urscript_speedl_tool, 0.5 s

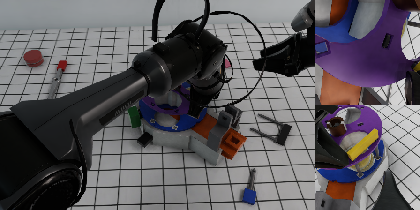R 206 392 439, -77 53 36, 53 20 83, 42. L 100 441 404, 22 85 48, 40 -53 75, 1. Camera 581, -2 77 63, 100 2 0

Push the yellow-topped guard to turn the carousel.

speedl(in_tool([0.000, 0.000, 0.000, 0.00, 0.00, 0.00]), a=5) # right
rq_move(147) # right
speedl(in_tool([0.001, 0.003, 0.002, 0.00, 0.00, -0.04]), a=5) # left
rq_move(251) # left
